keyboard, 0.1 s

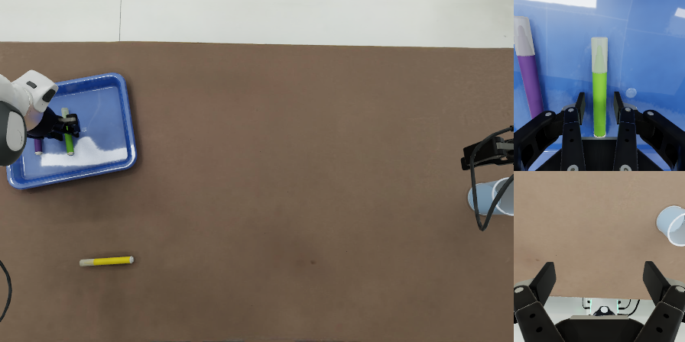R 400 544 94, -3 100 -8, 100 3 1, 88. L -477 851 223, 1 100 -2, 98 0 21, 39. Camera 865, 2 99 15, 100 -2 0

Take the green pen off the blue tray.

L> r1 x39
